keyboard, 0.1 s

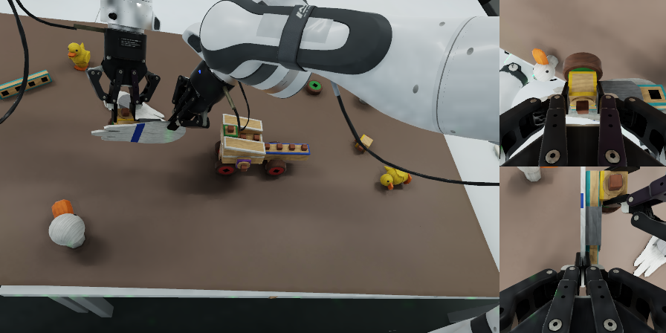R -70 554 436, -53 83 -18, -38 -5 92, 6. L -169 544 437, -3 80 -60, 87 32 38, 32. Camera 714, 14 84 53, 99 -16 0

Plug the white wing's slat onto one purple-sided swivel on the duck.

R> x5 L> x32
